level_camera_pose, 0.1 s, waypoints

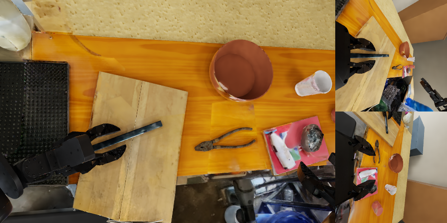R 588 672 34, -17 70 70, 97 0 24, 89. L 126 814 84, 81 49 32, 37 0 -93, 35. Camera 858, 30 94 19, 95 -30 0
R647668259483570570597500524089 L532704271581549532537500407035

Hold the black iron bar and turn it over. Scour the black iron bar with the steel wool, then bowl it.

R664676267490575566599500514089 L529703269581550532537500407038
